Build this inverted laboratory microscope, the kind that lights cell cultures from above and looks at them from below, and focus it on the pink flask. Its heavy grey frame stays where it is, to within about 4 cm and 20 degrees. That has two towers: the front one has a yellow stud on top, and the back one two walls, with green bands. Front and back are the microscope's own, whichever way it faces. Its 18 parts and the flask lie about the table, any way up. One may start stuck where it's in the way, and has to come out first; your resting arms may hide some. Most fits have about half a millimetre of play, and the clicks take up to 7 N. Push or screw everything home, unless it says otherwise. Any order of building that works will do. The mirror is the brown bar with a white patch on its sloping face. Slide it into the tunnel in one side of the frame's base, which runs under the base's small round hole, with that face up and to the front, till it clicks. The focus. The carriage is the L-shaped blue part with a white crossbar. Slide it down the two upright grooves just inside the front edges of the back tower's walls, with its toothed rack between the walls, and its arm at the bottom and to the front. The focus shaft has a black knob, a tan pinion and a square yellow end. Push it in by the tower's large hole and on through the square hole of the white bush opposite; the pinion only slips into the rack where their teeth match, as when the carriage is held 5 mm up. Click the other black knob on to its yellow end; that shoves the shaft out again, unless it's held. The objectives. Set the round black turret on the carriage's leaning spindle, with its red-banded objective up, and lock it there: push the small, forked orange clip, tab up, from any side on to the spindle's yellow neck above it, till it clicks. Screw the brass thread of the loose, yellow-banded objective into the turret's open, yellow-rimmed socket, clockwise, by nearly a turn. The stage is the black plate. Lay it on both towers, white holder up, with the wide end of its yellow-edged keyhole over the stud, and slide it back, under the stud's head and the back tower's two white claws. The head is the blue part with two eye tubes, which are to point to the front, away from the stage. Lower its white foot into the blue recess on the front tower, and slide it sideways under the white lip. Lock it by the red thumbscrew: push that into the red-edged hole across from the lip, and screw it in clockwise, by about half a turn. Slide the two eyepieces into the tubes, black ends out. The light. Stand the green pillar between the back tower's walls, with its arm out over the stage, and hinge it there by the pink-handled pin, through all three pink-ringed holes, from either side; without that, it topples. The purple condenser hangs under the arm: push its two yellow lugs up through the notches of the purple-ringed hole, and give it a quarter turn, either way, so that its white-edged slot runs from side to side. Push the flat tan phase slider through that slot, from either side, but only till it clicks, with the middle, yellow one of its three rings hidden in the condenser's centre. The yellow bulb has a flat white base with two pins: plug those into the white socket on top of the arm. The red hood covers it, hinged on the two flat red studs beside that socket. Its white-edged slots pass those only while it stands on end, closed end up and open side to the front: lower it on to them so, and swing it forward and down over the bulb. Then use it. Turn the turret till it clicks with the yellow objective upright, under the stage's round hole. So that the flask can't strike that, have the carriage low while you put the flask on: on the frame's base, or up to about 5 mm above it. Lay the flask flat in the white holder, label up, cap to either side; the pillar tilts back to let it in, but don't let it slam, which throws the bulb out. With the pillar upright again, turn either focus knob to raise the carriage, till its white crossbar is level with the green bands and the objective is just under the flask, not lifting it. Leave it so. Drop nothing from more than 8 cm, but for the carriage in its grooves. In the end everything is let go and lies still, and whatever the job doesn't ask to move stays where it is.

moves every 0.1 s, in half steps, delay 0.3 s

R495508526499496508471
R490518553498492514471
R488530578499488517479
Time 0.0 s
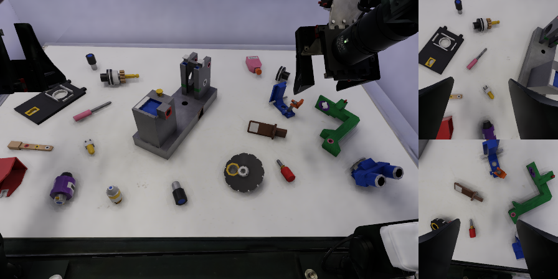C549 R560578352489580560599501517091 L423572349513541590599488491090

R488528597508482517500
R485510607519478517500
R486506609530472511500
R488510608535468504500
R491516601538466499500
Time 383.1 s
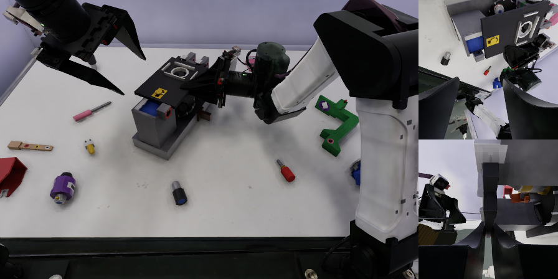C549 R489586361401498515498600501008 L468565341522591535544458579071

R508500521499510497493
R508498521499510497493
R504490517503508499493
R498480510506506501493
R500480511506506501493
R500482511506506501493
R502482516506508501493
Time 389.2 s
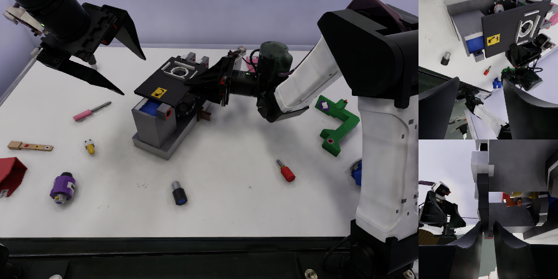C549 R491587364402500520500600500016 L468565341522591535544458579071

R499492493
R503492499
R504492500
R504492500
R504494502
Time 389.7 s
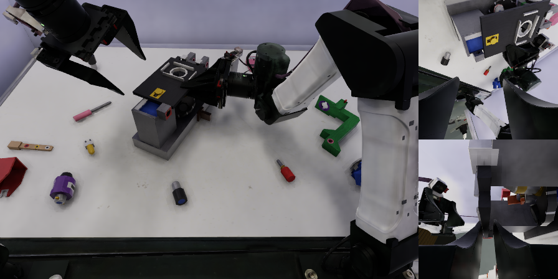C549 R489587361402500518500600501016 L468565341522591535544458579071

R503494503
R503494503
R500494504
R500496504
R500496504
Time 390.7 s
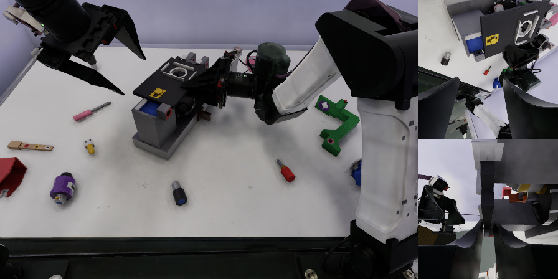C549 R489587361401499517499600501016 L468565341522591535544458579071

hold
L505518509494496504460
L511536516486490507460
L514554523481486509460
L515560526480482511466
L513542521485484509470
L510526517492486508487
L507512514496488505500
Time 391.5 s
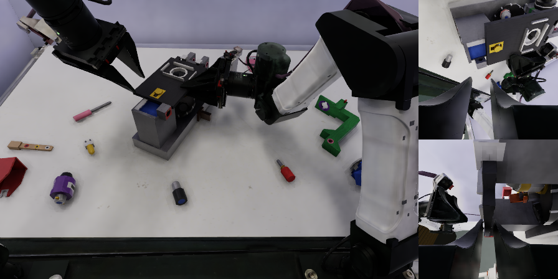C549 R489587361401499517499600501016 L469572343518594528544467583021

L504508511498490504500
L504510511499492502500
L504512511502494501500
L505516509
L502522505
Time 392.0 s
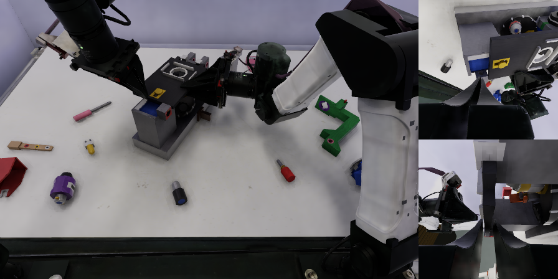C549 R489587361401499517499600501016 L470580345512597522540475588000

L500524500
L499526497
L499526497
L499526497
L497524497
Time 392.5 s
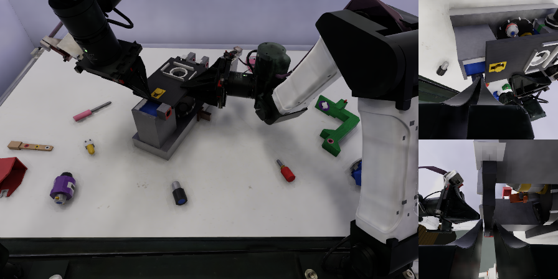C549 R489587361401499517499600501016 L471582347513596524539473588000

L499522497
L500520496
L498516495496498505500
L498512495
L498512495496498505500
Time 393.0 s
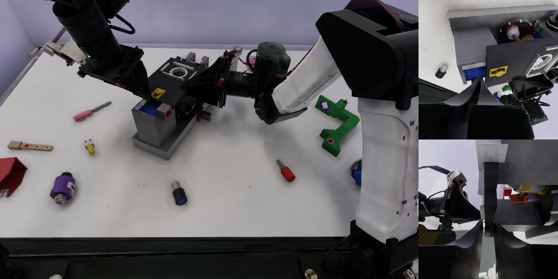C549 R489586361401499517499600501016 L471584347513596524539473588000

L498510495
L498508495
L498506495
L496506494
L495504496
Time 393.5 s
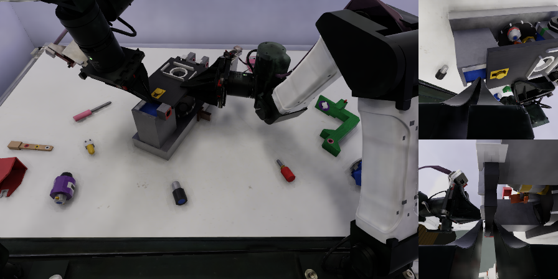C549 R489586361401499517499600501016 L471585347512596524539473588000

L496502494
L496502494
L498502495
L497502497
hold
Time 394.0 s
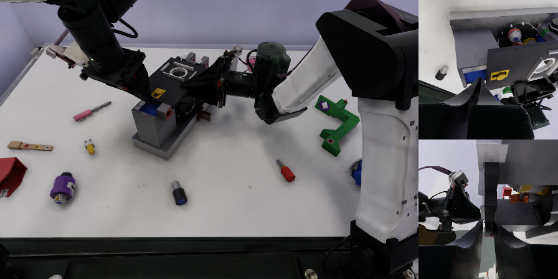C549 R489586361401499517499600501016 L471586347511597523538474589000

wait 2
L501502503
L501504503
L502504505
L503506508
L504504511
L505502513
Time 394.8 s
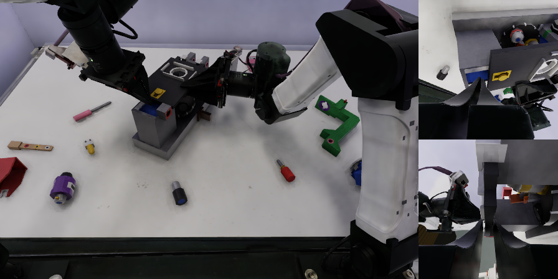C549 R489586361401499517499600501016 L471586346511597522538475589000

L508498517
L509494519
L511488524504498495500
L512484527507498494500
L500500500500500500500
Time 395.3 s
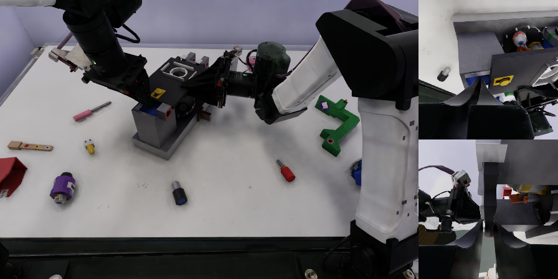C549 R489586361401499517499600501016 L471589347509597520539478589000

L500500500
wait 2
L497492497503498499500
L496486494504498495500
L495480491506498496500
L493476491507498494500
L495476491507500494500
L497476497507498494500
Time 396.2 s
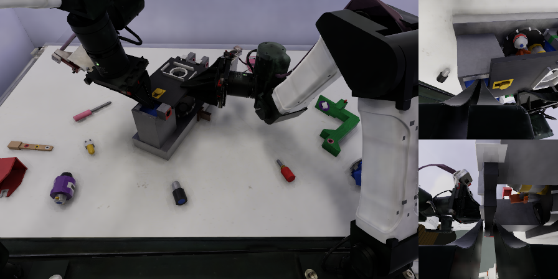C549 R489586361401499517499600501016 L471590347509598520538478590000

L501478498507500494500
L500480500507500494500
L500480500506500496500
L502480501507500494500
L504480502507500494500
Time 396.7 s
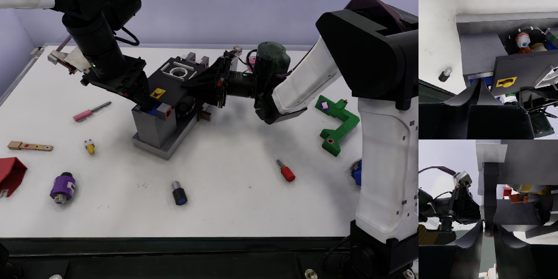C549 R489586361401499517499600501016 L471589346509598520538478590000

L503486503504500495500
L503494503
L503502503
L505502504
L503502503
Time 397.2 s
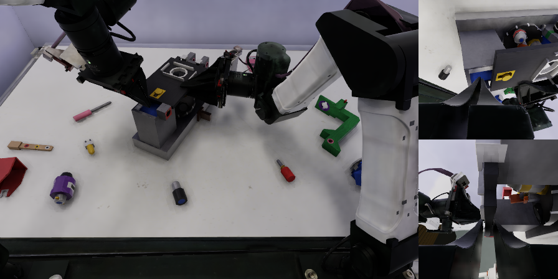C549 R489586361401499517499600501016 L470586345511597522538475589000

L503502503
L501504503
L501504503
L499504502
L499504502
L499504502
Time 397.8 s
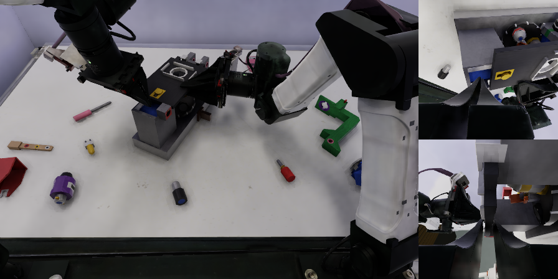C549 R489586361401499517499600501016 L471586345512597523538475589000

L499504502
hold
L500504504
L501502507
L502500510
L506498511
L507494514
L508490517
L508486517
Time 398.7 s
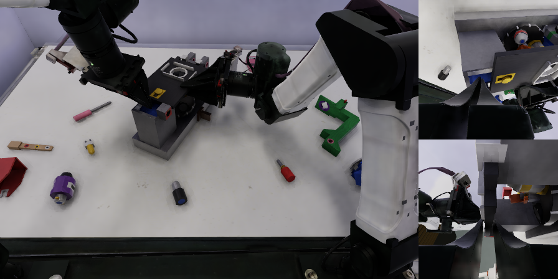C549 R489586361401499517499600501016 L471588346511597521538476589000

L509482515507500499500
L507480514507500499500
L506480511507500499500
L506480511507500499500
L506480511507500499500
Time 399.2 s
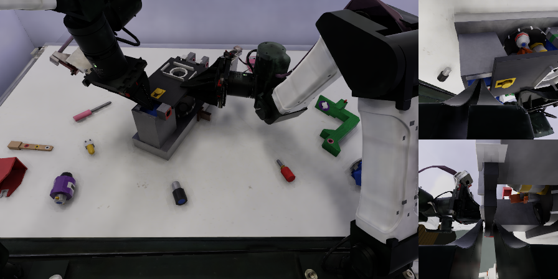C549 R489586361401499517499600501016 L471590346510598520538478590000

L505484509
L502490505
hold
hold
hold
hold
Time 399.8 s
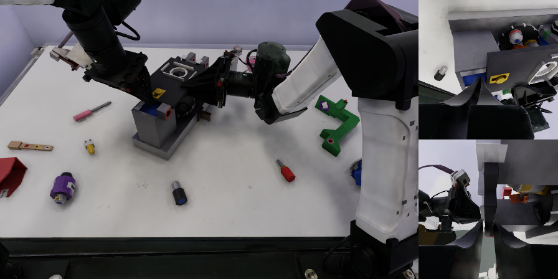C549 R489586361401499517499600501016 L472588348511597522538475589000

hold
hold
hold
L502496501
L503496503
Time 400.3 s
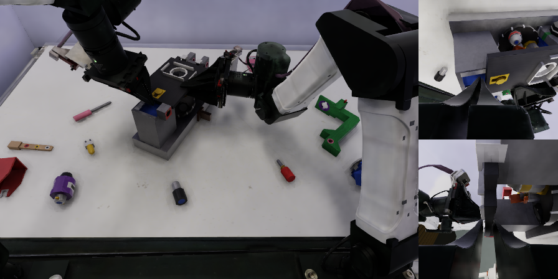C549 R489586361401499517499600501016 L472588348511597523538475589000

L504494506
L504496506
L502500505
L503506503
L503510503495502502500
L503514503492502503500
L501516503492502503500
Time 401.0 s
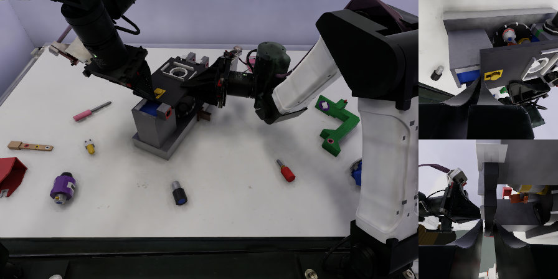C549 R489586361401499517499600501016 L473585350512596525537472589000

L502514501492500503500
L501514498492502503500
L501514498492502503500
L500514496492502503500
L499516493492502503500
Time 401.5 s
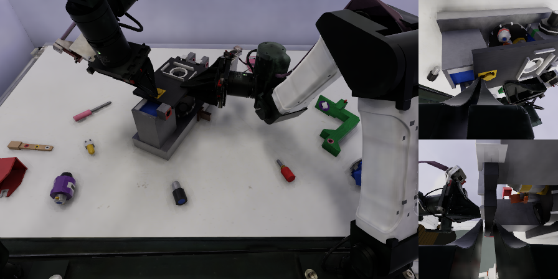C549 R489586361401499517499600501016 L474585352512596526537472588000

L498514490492502503500
L498514490492502503500
L498514490492502503500
L498514490492502503500
L499510493
L499506493
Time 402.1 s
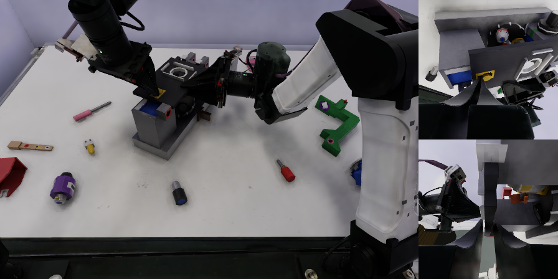C549 R489586361401499517499600501016 L474585352512596525537472589000

L499506493
L499506493
L498506495
L498506495
L499506493
L499506493
L499506493
L498506495
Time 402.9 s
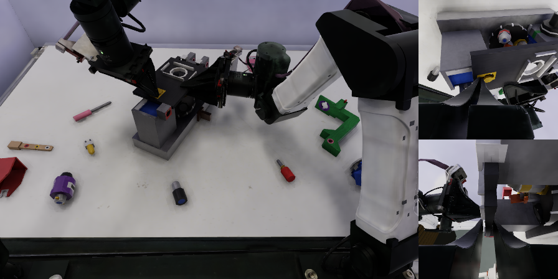C549 R489586361401499517499600501016 L474586352511597524538474589000

L498506495
L498506495
L498506495
L498506495
L499506497
L499506497
L499504497
L501490503
L502474505
L509468519
L515464530
L521464546508498497500
L527464559513498495500
L526464557517496492500
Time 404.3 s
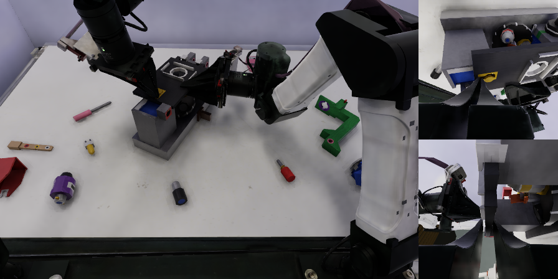C549 R489586361401499517499600501016 L474586352509598518539480590000

L530468567522496490500
L534470578527494488500
L538470584528494486500
L537472586530494485500
L540476589534492482500
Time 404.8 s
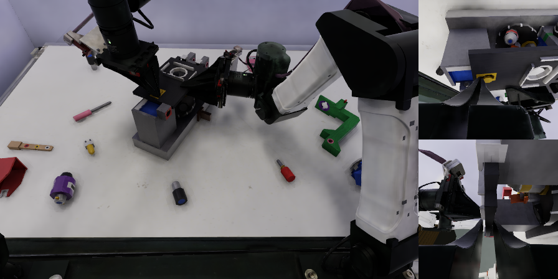C549 R489586361401499517499600501016 L475586352505600509542490590000

L542478594537492481500
L545482598538492482500
L544484600538492482500
L545488602539492480500
L546492605539492480500
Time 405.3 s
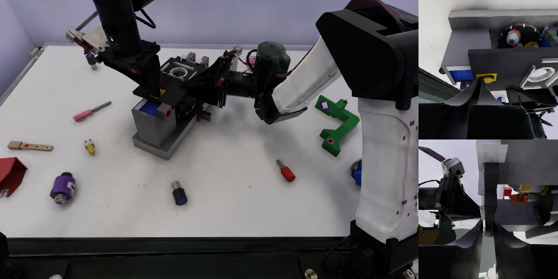C549 R489586361401499517499600501016 L475586352503600505543494590000

L546492605539490480500
L547492603541490481500
L547492603541490481500
L546492605541490481500
L546490605541490481500
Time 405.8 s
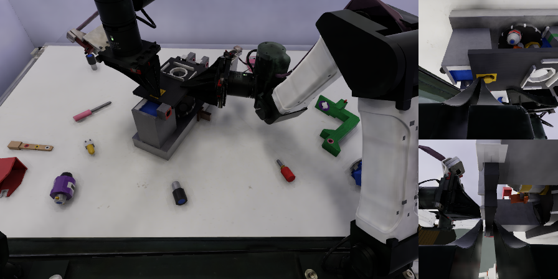C549 R489586361401499517499600501016 L475586352503600504544495590000

L546492605541490481500
L547492603541490481500
L547490603541490481500
L537492586541490481500
L528494567541490481500
L519496547541490481500
L511496531538490484500
L511496531530490487500
L507496520522492490500
L501494509516492494500
L497494501516492494500
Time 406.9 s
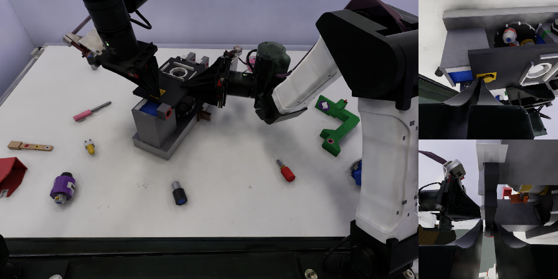C549 R489586361401499517499600501016 L475586352509598515542483589000

L494494493512492497500
L492484494510494498500
L491474496507494499500
L491464496504494500500
L492456494504494500500
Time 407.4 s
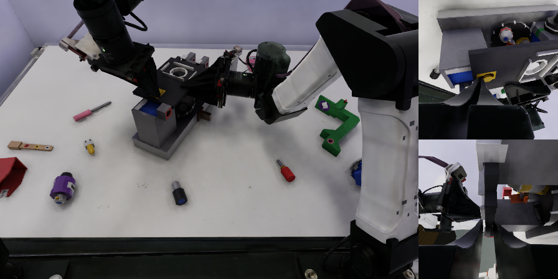C549 R489586361401499517499600501016 L475586352512597520540477589000

L494456493506496501500
L498458504510496498500
L504456517515496496500
L507454525518494493500
L510454528520496493500
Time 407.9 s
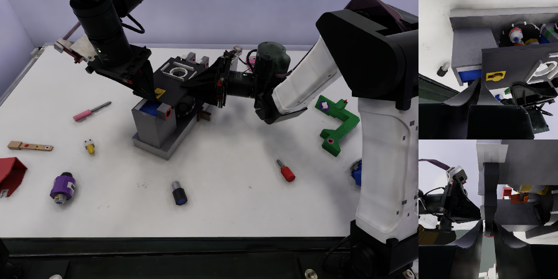C549 R489586361401499517499600501016 L473586348509599515540483590000

L510456528521496492500
L508460527520496493500
L506468522518496495500
L504472517515496496500
L503480514511496496500
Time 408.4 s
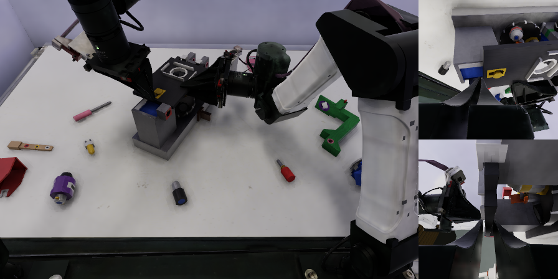C549 R489586361401499517499600501016 L473584349509598516540482590000

L501490507505498498500
L500500504
L500506500
L500506500
L501506498
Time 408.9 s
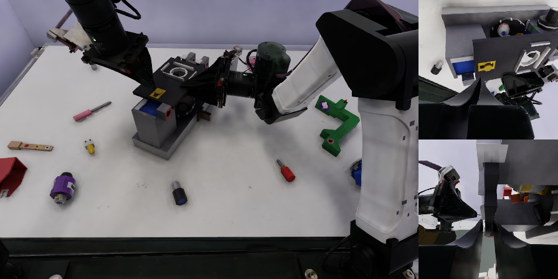C549 R489586361401499517499600501016 L473580351511597523538475589000

L501506498
L501506498
L500506500
L500506500
L500506500
L501506498
L500506500
L500504500
L500504500
L500504500
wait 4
L506498511
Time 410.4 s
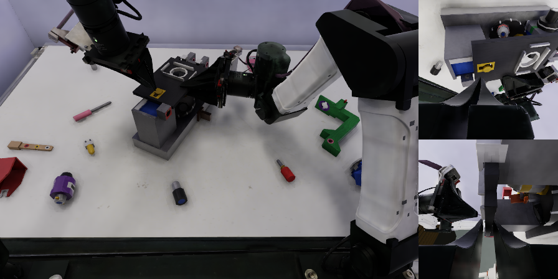C549 R489586361401499517499600501016 L473580351511597522538475589000

L513494525
L520494539
L520498539
L517504536
L515508530
L509508519
L505514513
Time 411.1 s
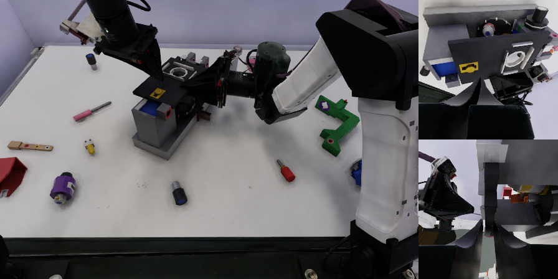C549 R489586361401499517499600501016 L477579358512596524538473589000

L503516508
L505516509
L505514509
L503514508
L503514508
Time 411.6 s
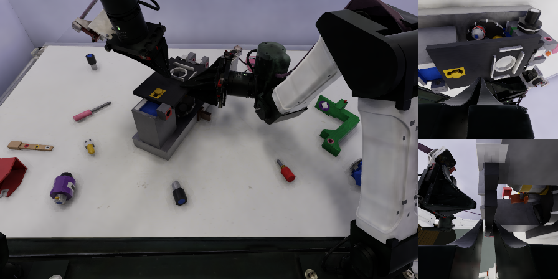C549 R489586361401499517499600501016 L480581363511597523538475589000

L503514508
L503514508
L503518508
L502518505
L501518503
